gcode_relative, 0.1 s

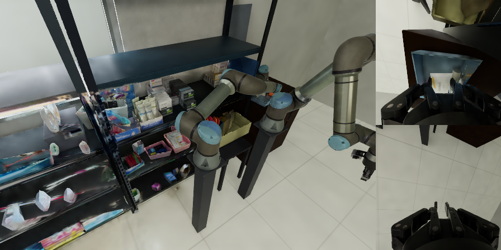R -523 -416 -46, -15 -26 -95, 21 -95 22, 24. L 364 -654 -30, 10 -47 -88, 98 21 0, 55. Camera -482 711 785, 65 -42 -64, -54 -84 1

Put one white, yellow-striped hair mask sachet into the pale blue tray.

T1 G91 G1 X0.0 Y0.0 Z0.0 A0.0 B0.0 C0.0 S23.9
T2 G91 G1 X0.9 Y0.0 Z-5.3 A-0.2 B0.1 C0.2 S15.2
